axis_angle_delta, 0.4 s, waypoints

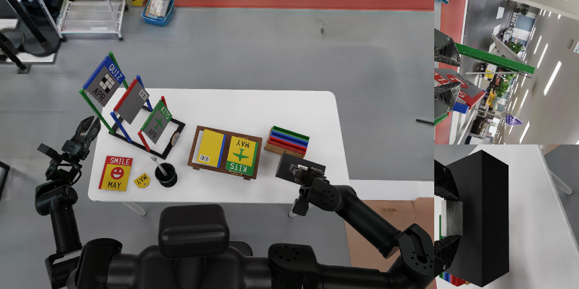R 394 -413 174, 49 -16 -86, 31 95 0, 50. L 547 426 276, 92 -39 8, -40 -86 31, 24. Camera 35 -48 1315, 37 -1 -93, 2 -100 2

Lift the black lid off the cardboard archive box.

right position: -1.4 -4.1 -7.3; rotation: -0.25 0.86 -0.44 1.1; gripper: 3.8
left position: 0.0 0.0 0.0; rotation: 0.33 -0.30 0.90 0.1; gripper: 2.3
